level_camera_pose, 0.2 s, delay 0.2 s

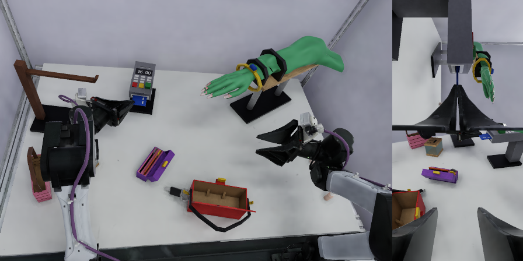R 318 654 456, -98 -3 20, 20 1 98, 50. L -87 737 621, 44 1 90, 0 -100 1, 2. Camera 859, 15 80 58, 98 -18 0
R580663364402497520520501598050 L478684405544501590500400501002

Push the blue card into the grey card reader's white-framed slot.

R580663364402497520520502598050 L478684405543501590501400501040
